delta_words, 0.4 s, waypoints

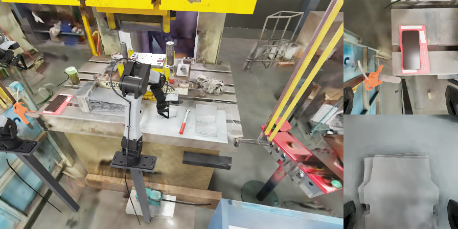R -17 738 812, 36 93 0, 0 1 -100, 98. L -793 470 843, 7 90 42, 99 -1 -15, 98. Camera 770, 1 69 73, 100 -1 0

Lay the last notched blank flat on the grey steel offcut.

R tipaway 0 close 2 L right 0
